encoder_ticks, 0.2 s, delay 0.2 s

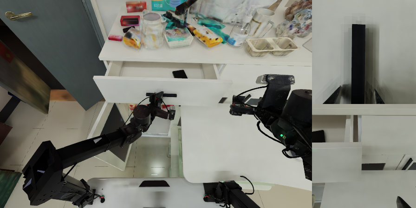R joints 6 55 86 -58 11 5, 271 -314 650, 87 -10 -48, -11 -99 1, 87. L joints -48 96 59 34 -20 90, 396 -35 507, 88 -46 -10, -9 4 -99, 33. Camera 25 -7 993, 55 0 -83, -1 -100 0
2111,2673,3027,1384,2168,2102,87,1499,3144,2722,2433,1821,3067,33

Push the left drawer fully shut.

1911,2594,2968,1406,2028,2039,88,1575,3254,2858,2410,1900,3081,34
